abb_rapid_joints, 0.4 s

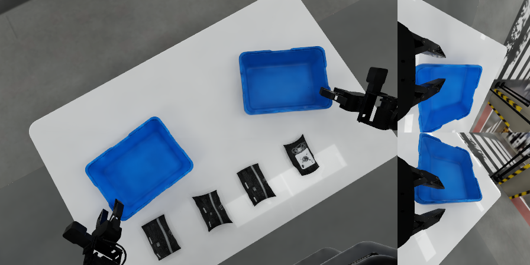R joints 19 -73 16 -98 -110 9 -16, 419 -455 77, 63 4 -77, -39 -85 -37, 60. L joints 5 74 -27 -93 98 17 6, 432 413 77, 60 -22 -77, 13 -92 36, 61. Camera 365 109 1167, 13 -7 -99, -48 -87 0
T_ROB_R: MoveAbsJ [18.9,-73.0,15.8,-97.5,-109.8,8.7,-16.5], vmax, fine, tool0;
T_ROB_R: g_MoveTo 59.9;
T_ROB_L: MoveAbsJ [5.0,73.7,-27.1,-93.1,97.5,16.8,6.2], vmax, fine, tool0;
T_ROB_L: g_MoveTo 60.7;

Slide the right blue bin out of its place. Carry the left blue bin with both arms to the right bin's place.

T_ROB_R: MoveAbsJ [15.9,-69.9,18.1,-94.5,-107.1,10.0,-15.7], vmax, fine, tool0;
T_ROB_R: g_MoveTo 60.4;
T_ROB_L: MoveAbsJ [3.6,71.1,-28.2,-90.4,95.2,17.3,5.1], vmax, fine, tool0;
T_ROB_L: g_MoveTo 60.0;
